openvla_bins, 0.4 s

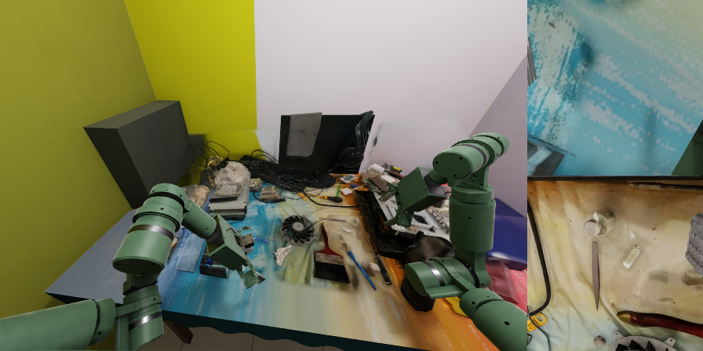R 440 134 625, 0 56 83, -20 81 -55, 85. L -23 263 503, 39 66 64, 39 51 -76, 85. Base. Camera 620, 0 -83 -56

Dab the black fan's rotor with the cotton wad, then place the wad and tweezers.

128 128 128 128 128 128 255 128 128 128 128 128 128 255 143 133 129
